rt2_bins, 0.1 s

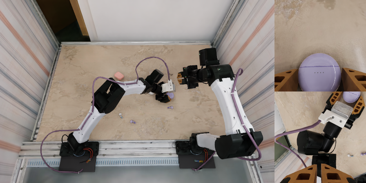R 277 -208 254, 41 45 -79, -86 -11 -51, 3. L 313 -199 13, -3 -76 -65, -100 4 1, 49. Camera -174 0 939, 49 0 -87, -1 -100 0

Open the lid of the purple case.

0 124 129 125 130 132 130 249 127 129 132 128 128 128 238
